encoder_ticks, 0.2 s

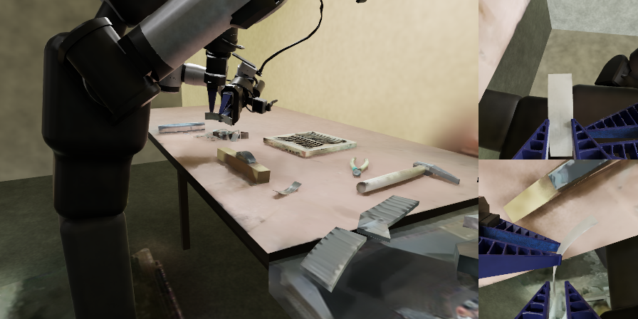R joints 49 -160 -98 -108 -129 73 19, 281 7 185, 7 24 -97, -50 -83 -24, 16. L joints 92 174 103 -57 168 98 98, 307 4 159, -63 -74 -24, -10 -23 97, 22. Camera -108 -840 328, 47 83 -30, 87 -49 0
2607,223,934,816,585,2874,2261,16,3100,4023,3221,1399,3958,3164,3159,22

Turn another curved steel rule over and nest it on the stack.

2600,271,928,796,602,2889,2233,16,3090,4036,3217,1416,3933,3172,3182,0
